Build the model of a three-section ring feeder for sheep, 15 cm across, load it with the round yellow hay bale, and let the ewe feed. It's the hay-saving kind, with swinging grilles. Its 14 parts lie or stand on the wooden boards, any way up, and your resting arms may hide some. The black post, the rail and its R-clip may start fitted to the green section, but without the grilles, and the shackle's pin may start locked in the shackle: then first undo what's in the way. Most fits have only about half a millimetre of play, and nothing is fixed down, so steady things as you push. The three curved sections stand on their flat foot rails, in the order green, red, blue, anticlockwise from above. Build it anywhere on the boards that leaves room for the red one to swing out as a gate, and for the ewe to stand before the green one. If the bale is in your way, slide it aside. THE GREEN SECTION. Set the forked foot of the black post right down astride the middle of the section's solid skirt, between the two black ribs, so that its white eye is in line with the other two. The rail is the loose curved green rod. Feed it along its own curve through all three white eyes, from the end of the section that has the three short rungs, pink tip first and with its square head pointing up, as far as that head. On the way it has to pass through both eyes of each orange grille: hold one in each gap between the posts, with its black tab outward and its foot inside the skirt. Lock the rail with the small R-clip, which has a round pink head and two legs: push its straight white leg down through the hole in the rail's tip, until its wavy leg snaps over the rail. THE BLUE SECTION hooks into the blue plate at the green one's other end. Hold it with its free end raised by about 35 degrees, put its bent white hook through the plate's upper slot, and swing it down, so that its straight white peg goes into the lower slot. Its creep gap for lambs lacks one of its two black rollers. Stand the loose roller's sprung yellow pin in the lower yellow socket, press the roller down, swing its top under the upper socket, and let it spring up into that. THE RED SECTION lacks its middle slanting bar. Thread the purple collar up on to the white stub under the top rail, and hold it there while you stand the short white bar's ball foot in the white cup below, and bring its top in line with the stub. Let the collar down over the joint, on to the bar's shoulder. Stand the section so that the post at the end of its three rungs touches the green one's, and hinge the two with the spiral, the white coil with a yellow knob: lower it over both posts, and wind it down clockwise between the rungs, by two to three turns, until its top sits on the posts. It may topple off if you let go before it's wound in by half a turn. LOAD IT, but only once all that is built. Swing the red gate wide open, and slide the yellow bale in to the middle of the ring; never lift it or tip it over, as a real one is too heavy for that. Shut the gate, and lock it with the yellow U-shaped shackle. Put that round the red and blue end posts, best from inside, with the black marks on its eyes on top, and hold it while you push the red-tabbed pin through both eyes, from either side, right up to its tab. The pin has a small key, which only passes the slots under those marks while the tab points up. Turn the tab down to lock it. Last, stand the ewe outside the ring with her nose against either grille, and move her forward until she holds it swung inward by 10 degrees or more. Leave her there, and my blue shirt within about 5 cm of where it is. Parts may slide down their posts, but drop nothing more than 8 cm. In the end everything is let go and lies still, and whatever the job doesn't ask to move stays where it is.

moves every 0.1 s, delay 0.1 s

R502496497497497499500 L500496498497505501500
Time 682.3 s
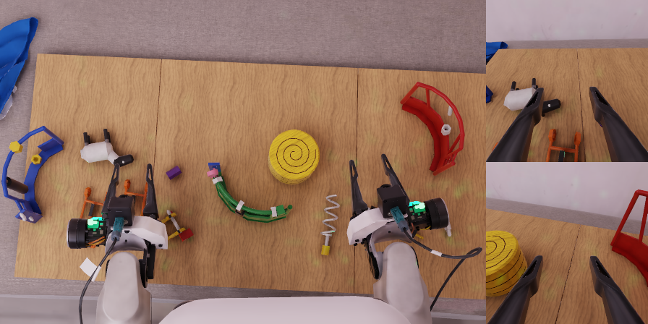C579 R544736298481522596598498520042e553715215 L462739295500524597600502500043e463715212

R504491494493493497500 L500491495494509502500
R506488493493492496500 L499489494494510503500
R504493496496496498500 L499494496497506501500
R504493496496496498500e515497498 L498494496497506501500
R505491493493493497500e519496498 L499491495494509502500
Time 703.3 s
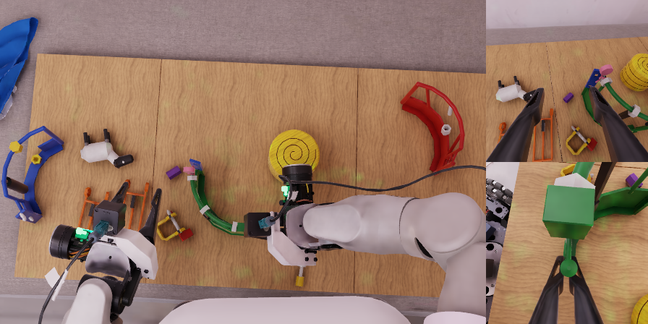C579 R501746272428570498496499600006e561686264 L468722285523544587597491479043e449710205

hold
L503501502500499500500e503502502
L510507504497496502500e509505506
L519512506495493504500e516508511
L527511507495493504500e521509515
L531506507497494504500e522508516
L528500506499495504500e520506514
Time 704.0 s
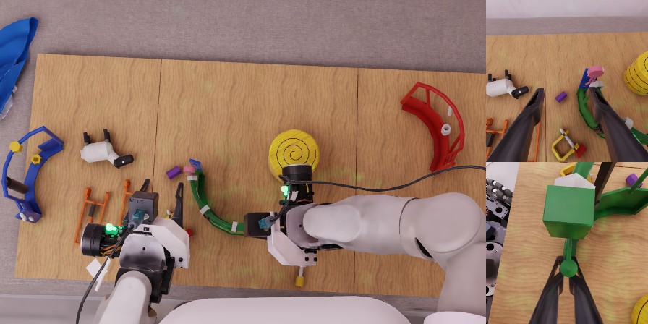C579 R501746272428570498496499600006e561686264 L476726287511550586599496490043e455713209

L520498504500497502500e513503510
L509499502e505501504
hold
hold
hold
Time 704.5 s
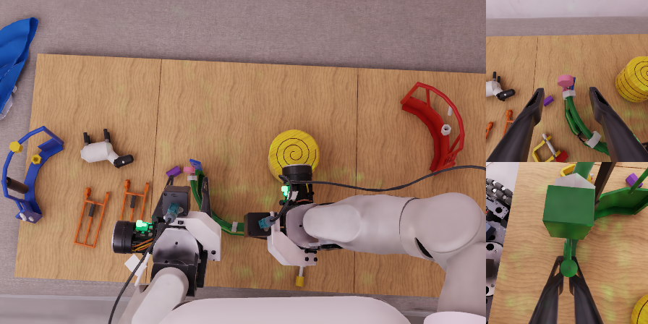C579 R501746272428570498496499600006e561686264 L483726289507551586600498493043e460715213

hold
L500500500500500500486
L500500500500500500486
L500500500500500500492
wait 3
L500501502
L500502504
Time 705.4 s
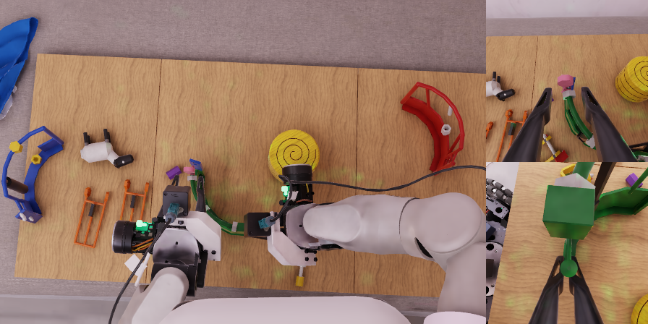C579 R501746272428570498496499600006e561686264 L483726289507551586600498493029e460715213

L499502504
L499502504
L500502504500500501500
L500501504
L500501503
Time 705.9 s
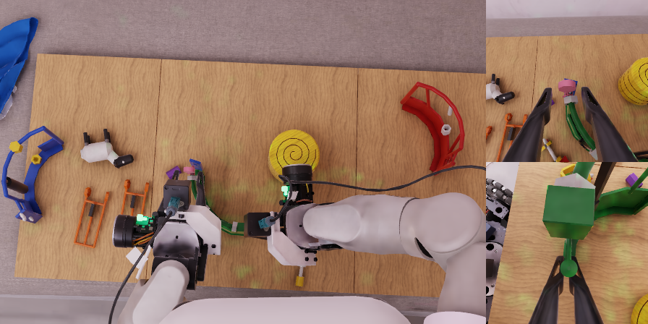C579 R501746272428570498496499600006e561686264 L483727291506551586600499493029e460715215

L500501503
L500501503
L500501503
L500501502
L500501502
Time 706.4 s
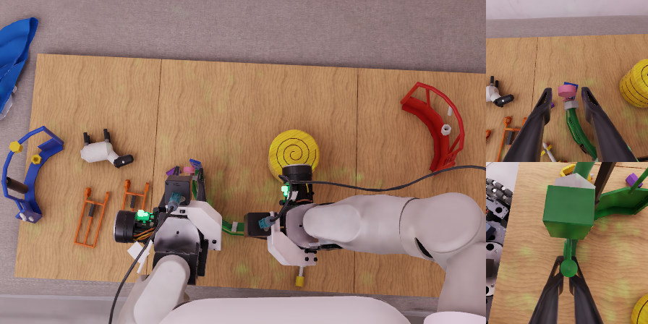C579 R501746272428570498496499600006e561686264 L483728292506551586600499493029e460715216

L500501503
L500501503
L500501503
L500502503
L500501502
